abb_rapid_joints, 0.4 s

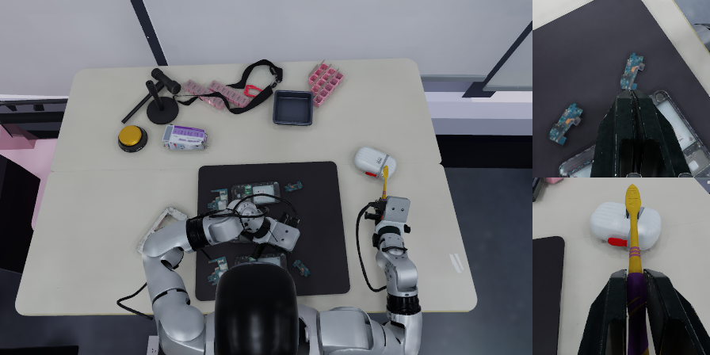R joints 5 -41 -27 -30 62 52 -21, 291 -306 97, 88 -16 -45, -19 -98 -2, 12. L joints -71 34 -59 -15 -28 42 -62, 184 -62 91, -35 -57 -75, -86 51 1, 0. Camera -1 -19 989, 38 0 -92, -5 -100 -2
T_ROB_R: MoveAbsJ [4.9,-41.2,-27.3,-29.6,61.6,52.4,-20.6], vmax, fine, tool0;
T_ROB_R: g_MoveTo 11.8;
T_ROB_L: MoveAbsJ [-71.0,34.0,-59.5,-15.4,-28.1,41.5,-61.8], vmax, fine, tool0;
T_ROB_L: g_MoveTo 0.0;

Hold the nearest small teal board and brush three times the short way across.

T_ROB_R: MoveAbsJ [-29.9,-37.9,-15.6,-5.1,65.9,65.0,-45.2], vmax, fine, tool0;
T_ROB_R: g_MoveTo 0.0;
